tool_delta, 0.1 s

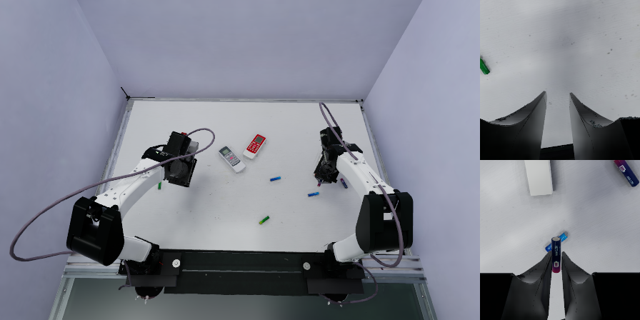R 301 877 436, 17 94 29, 87 0 -50, 10. L -202 863 417, 10 93 35, 96 0 -26, 25. Camera 962, 0 86 51, 100 0 0

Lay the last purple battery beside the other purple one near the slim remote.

R542543525496503516490 L486580501494498517501
